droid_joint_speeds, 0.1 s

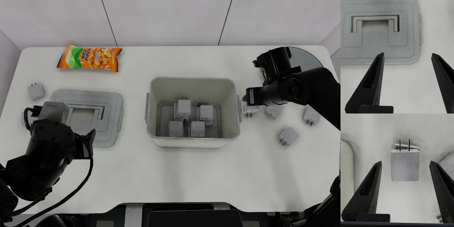R joints 17 112 -88 45 -4 12, 377 -234 80, 36 3 -93, 8 -100 0, 60. L joints -38 71 -59 38 23 -25, 238 247 173, 70 -4 -71, -6 -100 -1, 61. Camera 77 27 673, 38 0 -92, 0 -100 0

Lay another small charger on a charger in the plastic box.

[0.00, 0.07, 0.24, -0.32, 0.00, 0.00, 0.40, 0.00, 0.00, 0.00, 0.00, 0.00, 0.00, 0.37]
